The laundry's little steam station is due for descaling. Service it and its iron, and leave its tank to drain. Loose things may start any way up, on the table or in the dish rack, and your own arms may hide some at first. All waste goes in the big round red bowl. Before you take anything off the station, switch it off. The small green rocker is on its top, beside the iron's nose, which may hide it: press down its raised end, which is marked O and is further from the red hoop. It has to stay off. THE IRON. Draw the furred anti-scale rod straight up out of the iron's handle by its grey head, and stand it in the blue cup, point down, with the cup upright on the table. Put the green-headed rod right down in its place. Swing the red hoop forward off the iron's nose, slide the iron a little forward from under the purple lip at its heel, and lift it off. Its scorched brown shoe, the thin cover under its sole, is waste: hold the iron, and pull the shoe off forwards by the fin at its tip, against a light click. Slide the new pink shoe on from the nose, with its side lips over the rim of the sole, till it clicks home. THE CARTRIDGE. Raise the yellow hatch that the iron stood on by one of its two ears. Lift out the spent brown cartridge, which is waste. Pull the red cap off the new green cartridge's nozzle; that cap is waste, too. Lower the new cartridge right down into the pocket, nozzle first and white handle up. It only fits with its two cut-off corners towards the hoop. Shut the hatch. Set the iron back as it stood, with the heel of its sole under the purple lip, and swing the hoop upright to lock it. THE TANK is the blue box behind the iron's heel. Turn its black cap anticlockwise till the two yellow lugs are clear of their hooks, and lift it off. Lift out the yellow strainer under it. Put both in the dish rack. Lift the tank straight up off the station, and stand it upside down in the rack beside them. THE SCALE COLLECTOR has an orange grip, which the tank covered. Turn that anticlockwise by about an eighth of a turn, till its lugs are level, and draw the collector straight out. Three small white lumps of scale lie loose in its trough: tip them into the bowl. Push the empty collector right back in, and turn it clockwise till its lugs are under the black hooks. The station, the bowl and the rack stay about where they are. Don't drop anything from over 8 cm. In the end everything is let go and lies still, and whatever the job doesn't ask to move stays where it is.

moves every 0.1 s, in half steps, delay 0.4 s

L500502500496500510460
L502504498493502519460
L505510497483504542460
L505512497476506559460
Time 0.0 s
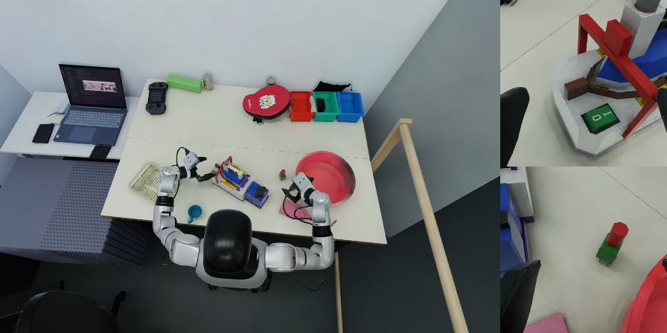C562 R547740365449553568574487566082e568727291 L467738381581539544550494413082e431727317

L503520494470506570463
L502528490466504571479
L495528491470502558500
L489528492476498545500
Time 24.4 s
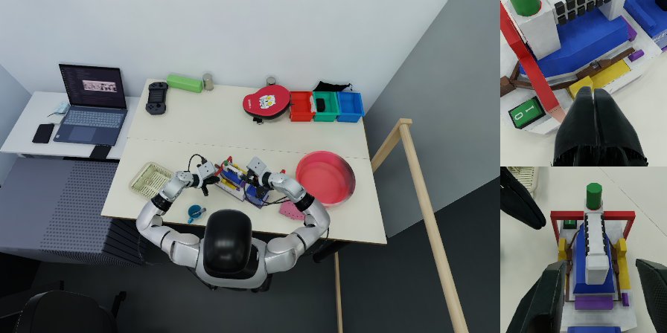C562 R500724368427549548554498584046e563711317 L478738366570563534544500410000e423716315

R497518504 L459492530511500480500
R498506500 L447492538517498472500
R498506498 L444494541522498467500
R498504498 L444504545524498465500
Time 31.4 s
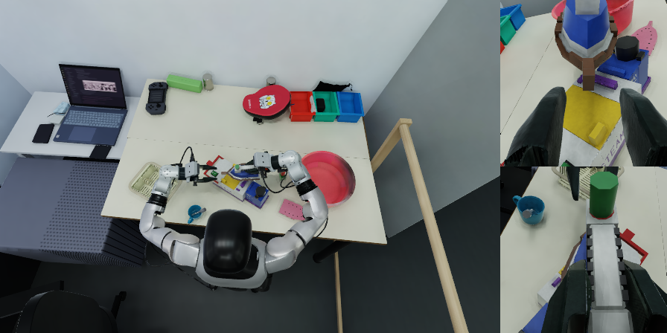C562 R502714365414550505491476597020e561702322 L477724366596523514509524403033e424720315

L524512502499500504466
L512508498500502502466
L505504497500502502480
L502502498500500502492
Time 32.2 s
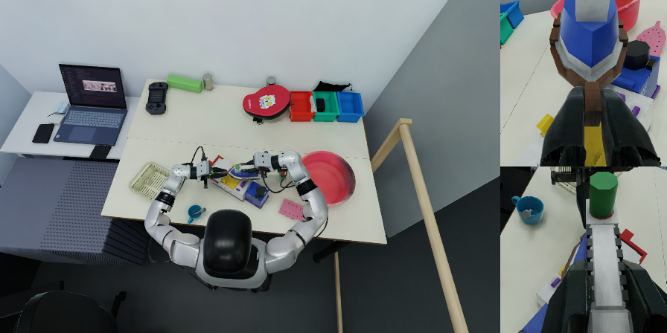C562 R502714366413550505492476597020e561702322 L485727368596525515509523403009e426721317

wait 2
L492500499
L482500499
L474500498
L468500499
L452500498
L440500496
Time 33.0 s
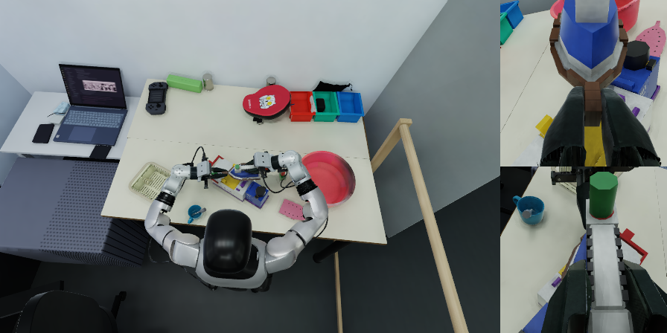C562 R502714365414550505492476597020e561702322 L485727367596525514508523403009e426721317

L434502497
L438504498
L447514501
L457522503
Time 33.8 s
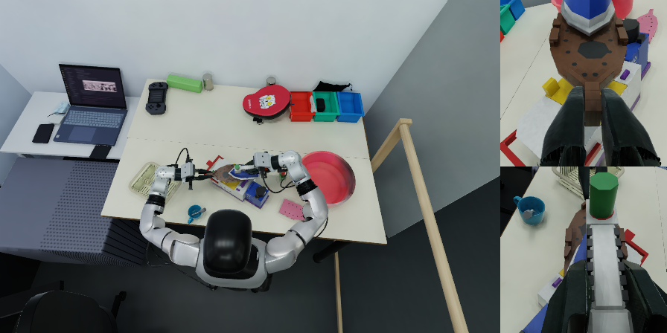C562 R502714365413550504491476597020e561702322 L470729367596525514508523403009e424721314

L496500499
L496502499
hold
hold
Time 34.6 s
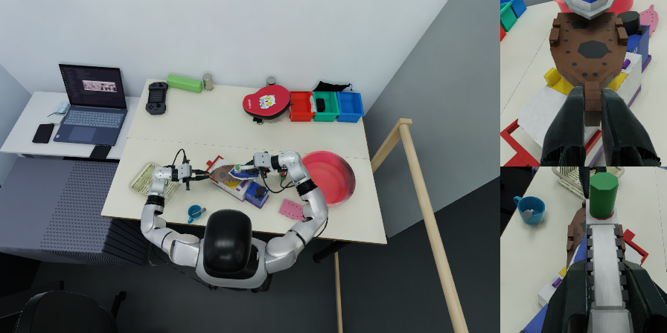C562 R502714365413550504491476597020e561702322 L467731367596525515509523403009e424721314

L481470541484456499492
L476458557478440496492
R506512515501510504490 L470452568472428495492
R510522528503520507490 L470454568470426495492
R519546558502542512490 L475464553474440496492
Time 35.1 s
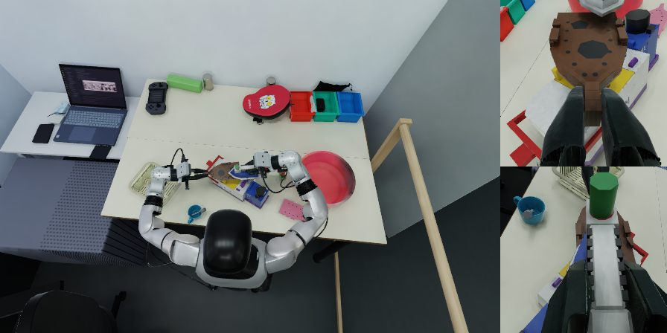C562 R502714365413550505491476597020e561702322 L466729369594527522517520404009e422720313

R525562581501556516490 L482474537482456497492
R532580601495572517490 L489486520490476498492
R534584611491578517490 L495492507496490501492
R540588614480580511490 L498494502
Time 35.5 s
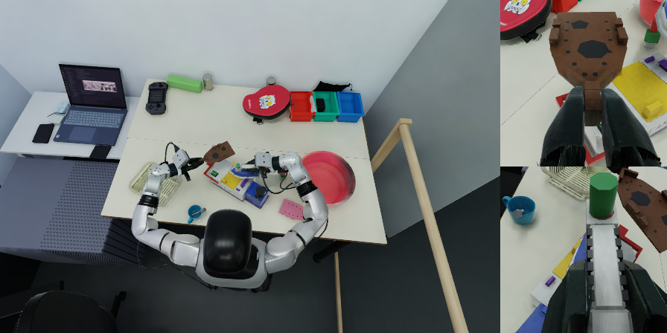C562 R503717369413547512501476597020e561705321 L461722381578531554555506417009e420715311

R542592614472580508490 L500492502
R541584592471564501490 L500492502
R531580568474546500490 L500494502
R520566538484524497490 L498496502
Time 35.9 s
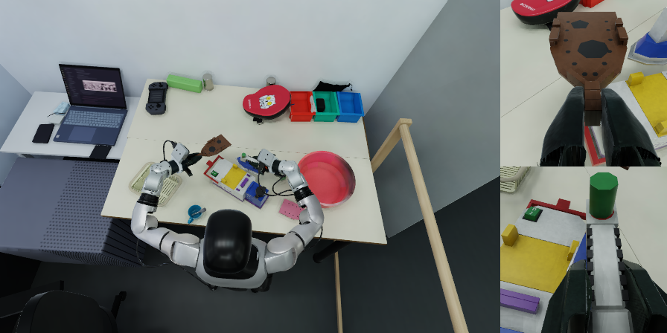C562 R508733388423539550548486586020e557714321 L459721384570535562566499425009e420713312

R511568518492512497490 L498496502
R509548508501502494490
R496536501503496494490
R498518498503496494490
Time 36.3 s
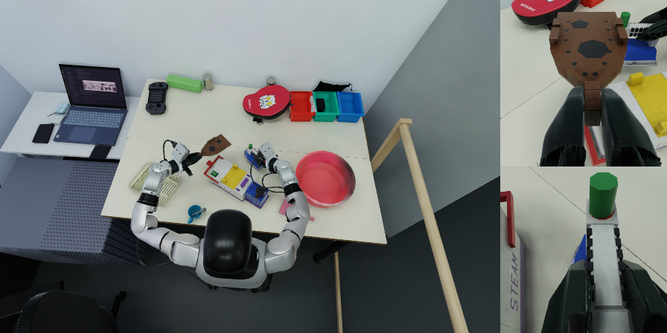C562 R513746400439547564573500569020e549718326 L459720384570535562566500425009e420712312

R492508497503494496490
R492500497503494496490
R490498498503494496490
R488498496503494496490
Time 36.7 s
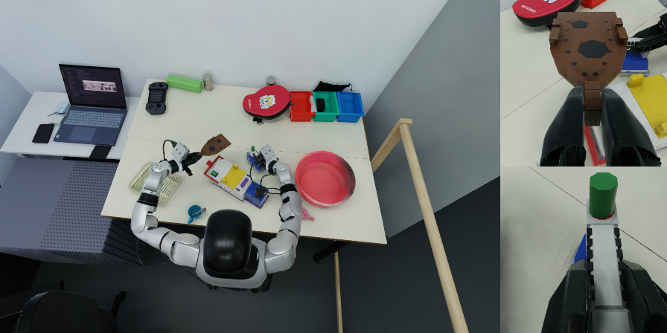C562 R515755402444549567577501564020e544720327 L459720384570534562566500425009e420712312

R490498496503494496490
R490498496503494496490
R496502497
hold
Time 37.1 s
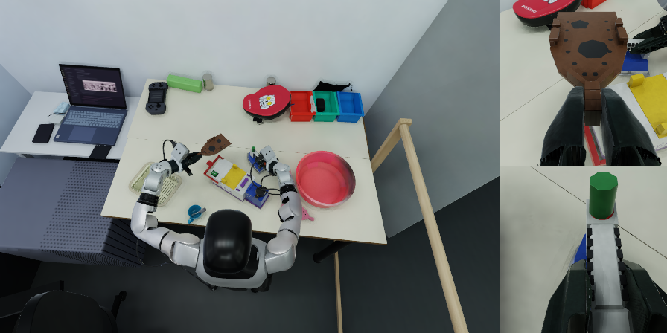C562 R515755402443549567577501564020e544720327 L459720384570534562566501425009e420712312

hold
hold
hold
hold
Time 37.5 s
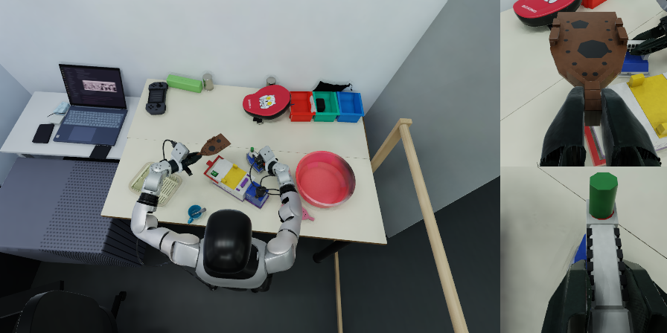C562 R514755402443549566575499566020e544720327 L459720384570534563567500425009e420712312

R502502500498500500520
R502504498498500500520
R504506499496502499514
R505512495
R508494491 L515498492507506505492
R510472487 L531496485512514512492
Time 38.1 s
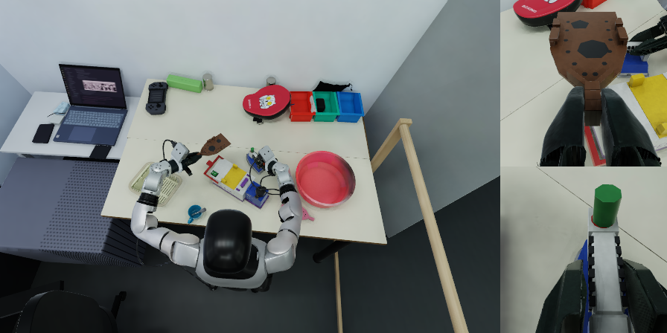C562 R514754402442548566574498567037e544720327 L459720384570534563567500425009e420712312

R518450487498500500540 L564490468526530527492
R519438485502498502540 L588492456532540538492
R537420484510490502530 L611488443541550547492
R556404483516486501511 L619488441546554552492
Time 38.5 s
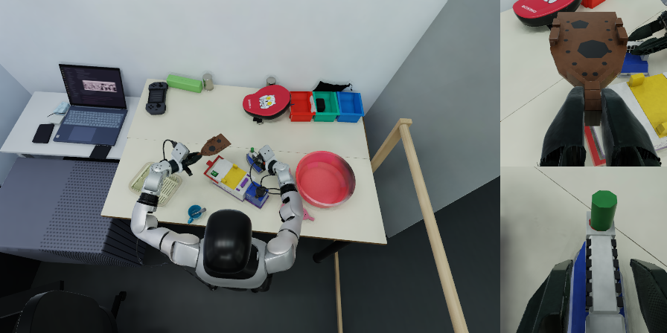C562 R515752402443549566574498567038e545719327 L460719384570534562565503424009e420712313

R574384480527480496500 L615494440544554552492
R569370473535472496500 L609498443540550549492
R547368451543458487500 L581508455528538537492
R539374434548452480500 L558514467517526529492
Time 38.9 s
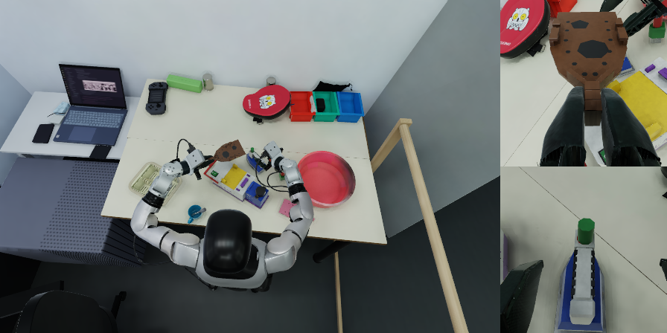C562 R523738400441546566572492569080e555714323 L477715376576540551537537415009e421710315

R501414409548442469500 L527514484508514515492
R465448395547436461500 L513510492503506509492
R432498395537440460500 L502510498
R414528407528448464500 L502508498
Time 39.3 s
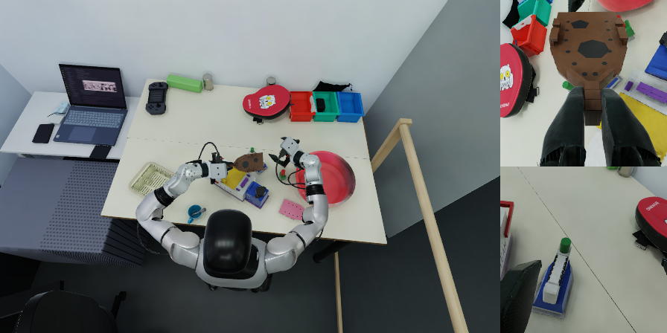C562 R533718394431537563557474578081e563708319 L492713368578547541507560420009e424707321

R428536435518464475500 L502506500
R446532457511478484500 L502506498
R477520482505492493500 L502504498
R495512495
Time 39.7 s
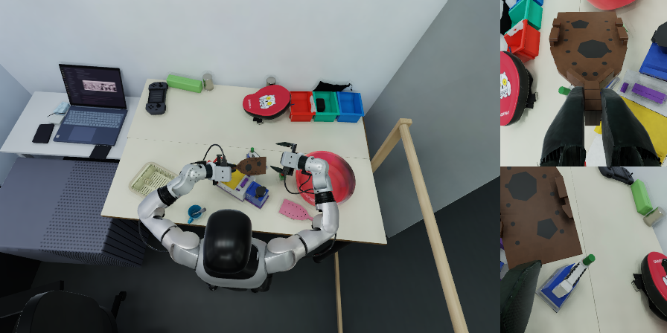C562 R526711377420540544517445582081e569706312 L494714367577550540500562421009e425706322

R507504505
R509502506
R509502506
R509502506
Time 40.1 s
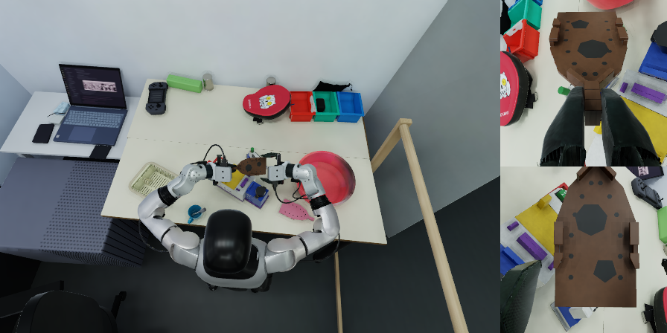C562 R517716368418546535498438578081e570707310 L494714366577550539500562421009e425706323

R507500505
R505498505
R504498503
hold
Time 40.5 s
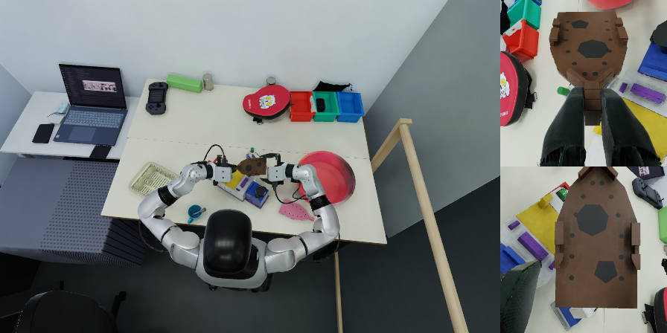C562 R517716368418546534498438578081e570707310 L494714366577550539500562421009e425706323

hold
hold
hold
R489506502498502498500
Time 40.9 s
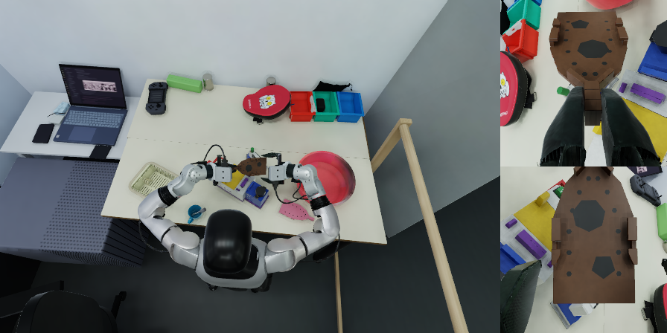C562 R518716369418545536500438578081e570707310 L494714366577550539500562421009e425706323

R479514505497504495500
R466522509495502493500
R460526510495502493500
R464526512497500493500
R470522511
R481516507500500498474
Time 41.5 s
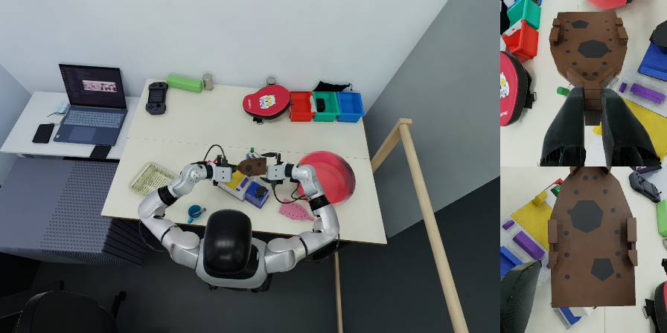C562 R515718370420547537501439579081e569708311 L494714366577550539500562421009e425706323

R491508503500500498474
R496502499500500498484
R496502499500500498486
R496502499500500498486
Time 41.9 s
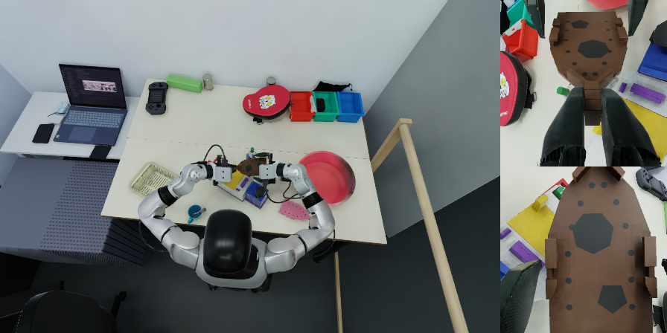C562 R510721372421549536500440580076e567709314 L494714366577550539500562421009e425706323

R496502501500500498486
hold
hold
hold
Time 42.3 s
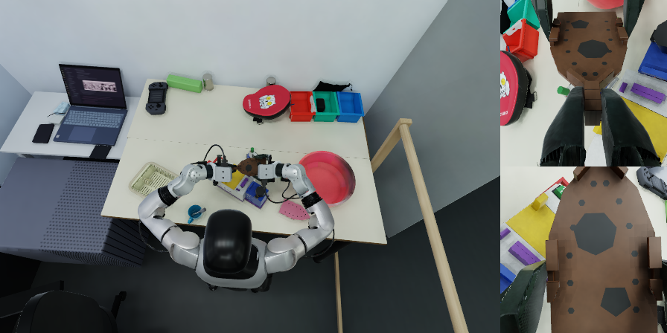C562 R510721372421549537500441581069e566709314 L494714366577550539500562421009e425706323

hold
hold
L502498500500502498520
L502498500500502498520
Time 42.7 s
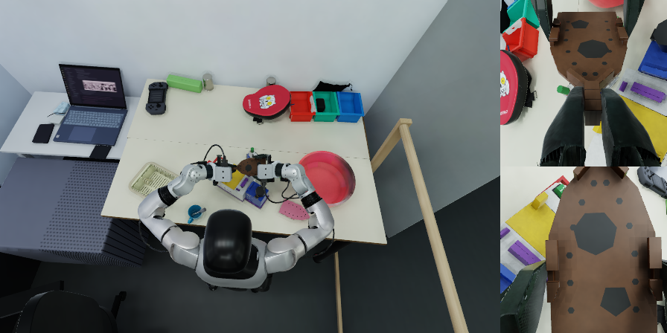C562 R510722372421550537500441580069e566709314 L494714367577551540500562421009e425706323

L500500500500500500515
L496502501
R516502499496508501490 L483494495
R533506499489518502490 L469484489
R565512501479542505490 L461476481
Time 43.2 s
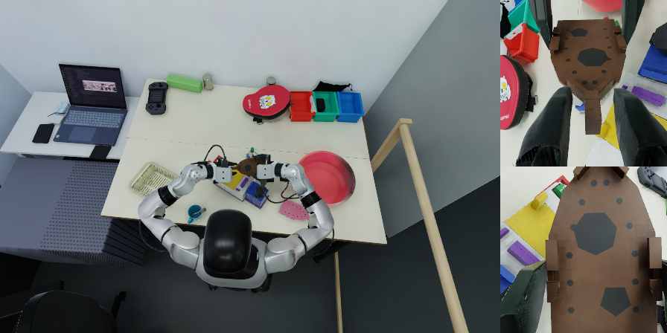C562 R509722372422550537500440580069e566709314 L495714366578550539499562422026e425706322

R587516500470558507490 L465472476
R609522500462572508490 L478480484
R615522501460576510490 L493488491
R622526500458580509490 L501496496
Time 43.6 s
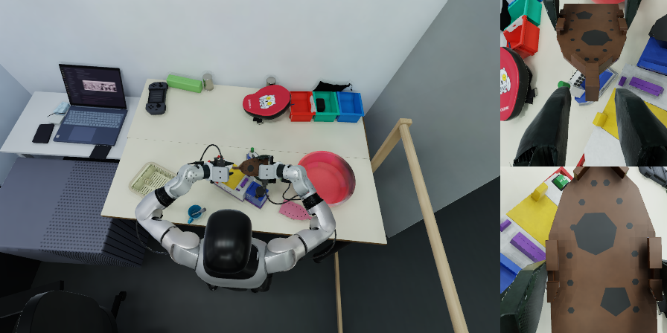C562 R513723372425552541506444582069e568708312 L491713366576551540501561421027e424705320

R624528498456582509490
R626530497456584511490
R630532497456586509490
R634534496456586509490
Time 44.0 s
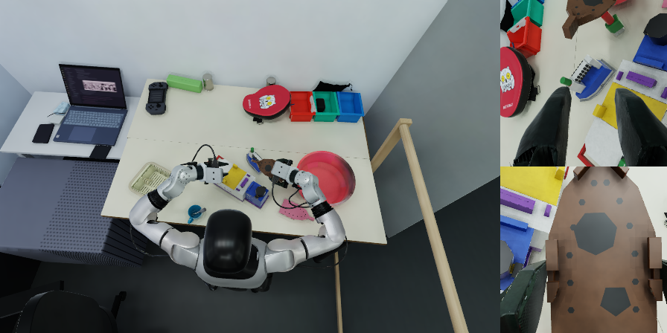C562 R535728372447562558548465581069e573705304 L487710363577550540500562421027e421703317

R635536492454586509490
R636542488452586508490
R639546482450586506490
R623554480455574505490
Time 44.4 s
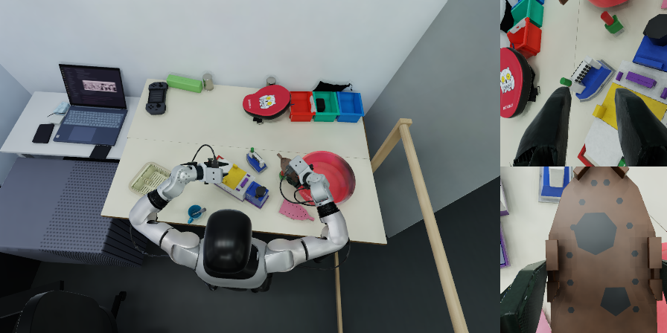C562 R553732373470573561579483559069e573702303 L487710363577550540500562421027e421703317

R608554475461562502490
R573574478474538500490
R554586481483524495490
R528600488493510495490
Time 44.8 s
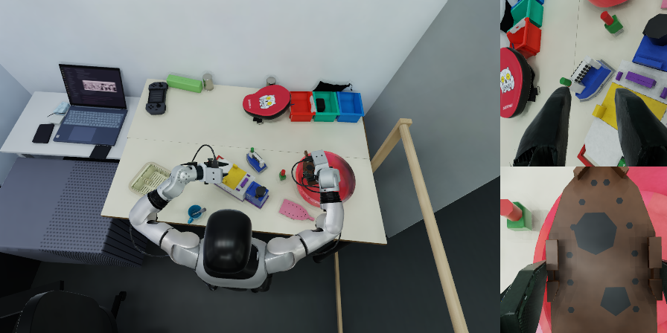C562 R575737374494587548599500513069e568700312 L487710363577550539500562421027e421703317

R517600497499504496490
R512582498
R510562502
R510534500
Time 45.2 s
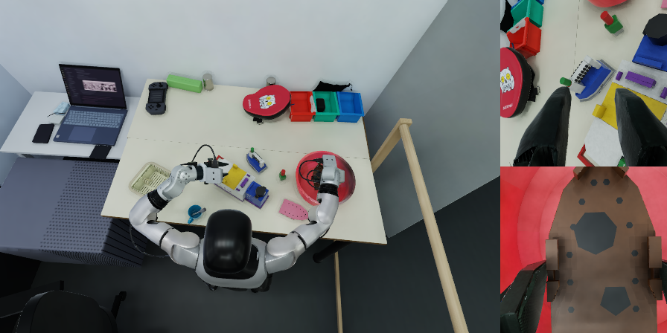C562 R582749372500592538600502496069e564702318 L487710363577550539500562421027e421703317

R509516497
R513504494
R509504493
R509502493
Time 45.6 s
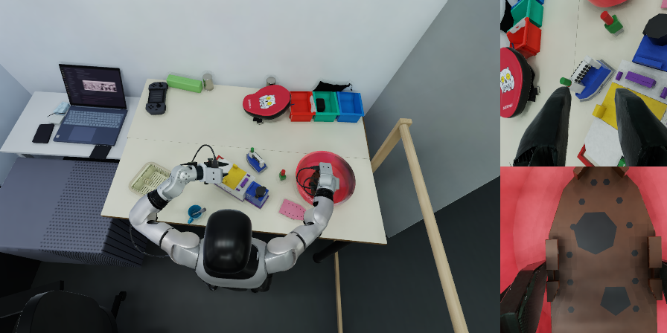C562 R583764372500592539600502495069e563709319 L487710363577550539500562421027e421703317

R507502495
R507502495
R505500495
R505500497
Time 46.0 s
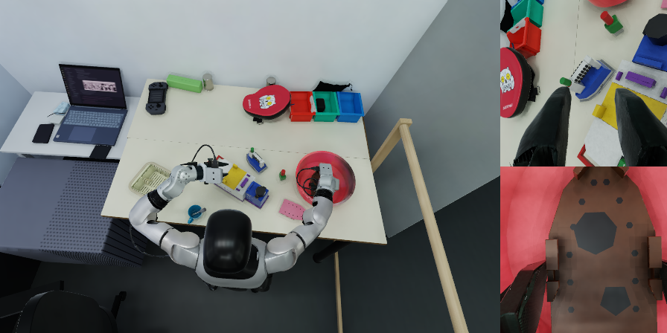C562 R583764372501592539600502495069e562710319 L487710363577550539500562421027e421703317

hold
hold
hold
hold
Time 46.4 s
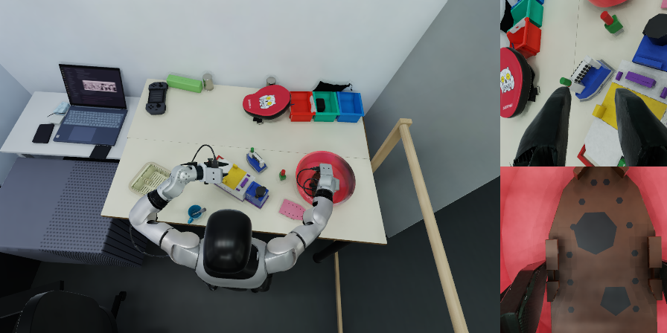C562 R584764371502592539600500495069e562710319 L487710363577550539500562421027e421703317

hold
R498500502500500500514 L493488495
R498500502500500500513 L483478491
R500498500500500500510 L465452480
L452432472
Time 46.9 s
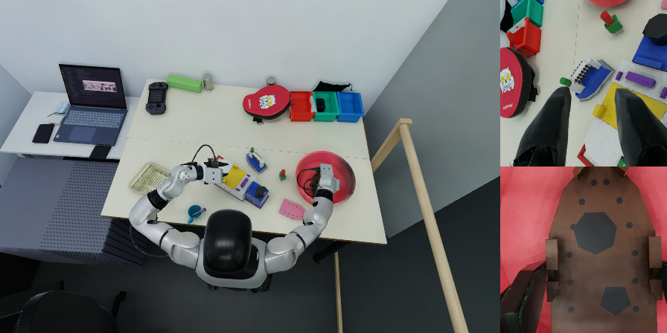C562 R585764371502592538600500495069e562710319 L487710363577550539500562421027e421703317

R500478498 L442418468
R501458496 L440416468
R497422495 L453432476
R491398494 L466450482
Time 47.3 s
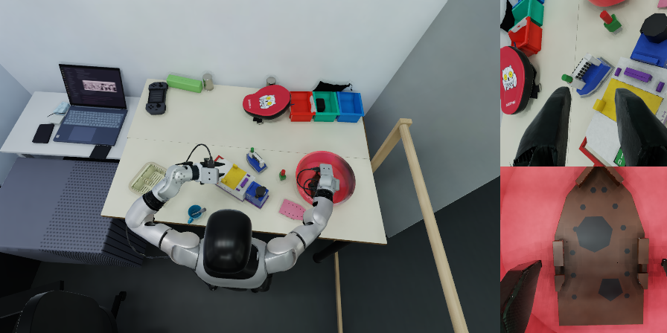C562 R584764371502592538600500495080e563709318 L482703360576551540499562422027e419699313

R473410502499496504500 L483474491
R458436509499490506500 L490486498
R416466529497478508460 L498494502
R387474546499470508460 L497498504
